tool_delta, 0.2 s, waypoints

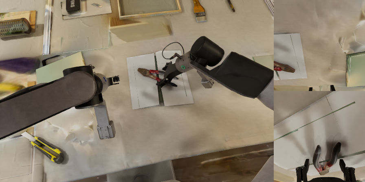R 97 663 329, -40 90 16, -38 -1 -92, 70. L -110 566 263, 2 88 48, -99 9 -14, 42. Camera 700, -1 93 37, 100 1 0

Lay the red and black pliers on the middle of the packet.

R488500449501500501501 L500500500500500500500
